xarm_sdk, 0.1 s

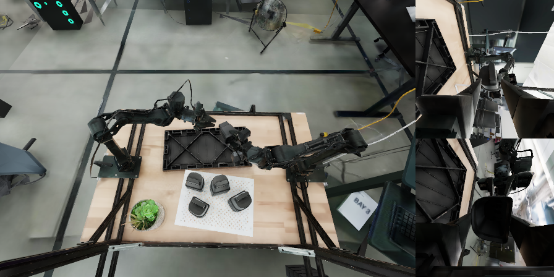R 84 -80 249, 72 64 -29, 31 7 95, 61. L 152 4 258, -25 -96 -10, -4 -9 100, 36. Camera -257 21 941, 43 1 -90, 2 -100 0
right.set_servo_cartesian([84.0, -80.1, 249.0, 106.8, -8.4, 129.0])
right.set_gripper_position(652)
left.set_servo_cartesian([151.9, 4.2, 258.2, 95.6, -1.0, -14.5])
left.set_gripper_position(380)

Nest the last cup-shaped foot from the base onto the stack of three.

right.set_servo_cartesian([87.1, -81.2, 255.1, 102.1, -6.2, 129.7])
right.set_gripper_position(493)
left.set_servo_cartesian([156.4, 1.1, 270.7, 91.5, 5.0, -12.9])
left.set_gripper_position(386)
